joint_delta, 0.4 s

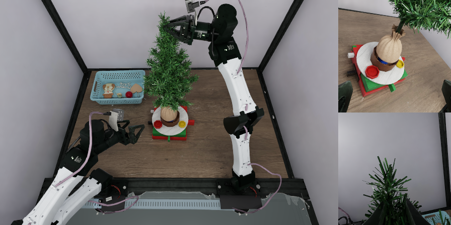R joints 20 126 155 -10 -65 30, 414 8 555, 6 99 14, 97 -2 -24, 19. L joints -29 31 40 -30 14 -25, 196 148 267, 67 -65 -36, -48 -75 46, 94. Camera -168 -8 952, 52 2 -85, 0 -100 -2

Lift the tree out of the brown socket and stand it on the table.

R499487480516504505481
